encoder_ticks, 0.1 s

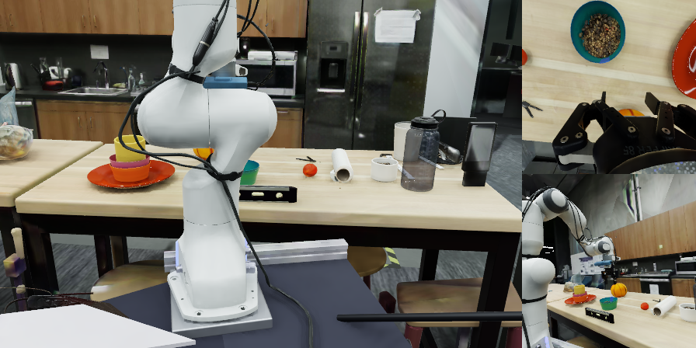R joints -4 3 -6 -126 1 130 -2, 526 -88 134, -1 2 -100, 15 99 2, 73. Camera -806 75 443, 93 -20 -32, -21 -98 0
1998,2085,1980,612,2061,3525,2024,73

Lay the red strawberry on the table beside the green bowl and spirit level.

1850,2123,1985,617,2065,3570,2085,73
